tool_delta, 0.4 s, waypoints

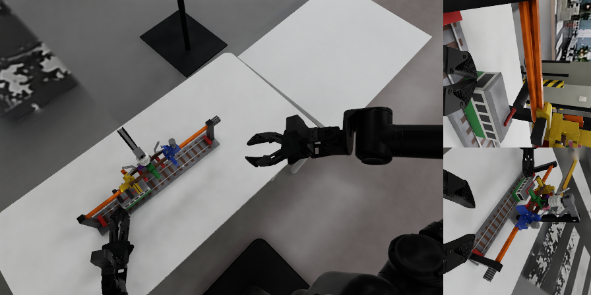R 86 784 319, -81 57 13, 16 0 99, 39. L -365 998 169, -15 23 96, 99 0 15, 0. Camera 1053, 0 92 39, 100 0 0

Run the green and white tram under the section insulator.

R500500501500500500501 L504533520497497501500
